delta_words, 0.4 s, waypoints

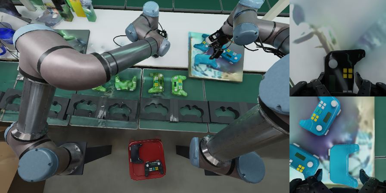R 402 637 508, -4 100 1, -14 0 -99, 88. L 50 724 594, 6 100 4, 53 -7 85, 72. Camera 757, 0 94 33, 100 0 0

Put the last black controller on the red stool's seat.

R right 0 tipaway 0 close 1 L right 1 up 39 away 1 tipaway 0 close 41
